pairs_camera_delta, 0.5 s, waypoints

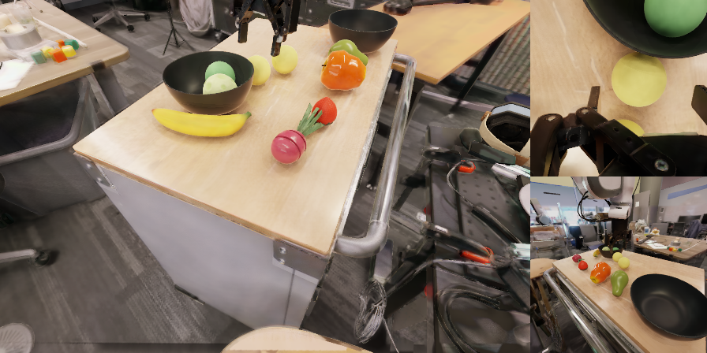R -13 -261 525, -14 75 65, -77 -49 40, 83. Camera 294, -1 -66 -75

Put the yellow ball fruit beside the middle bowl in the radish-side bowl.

position x=-5 y=+40 z=+35 rotation rx=+1.0 ry=-3.9 rz=-3.2 grip=-1
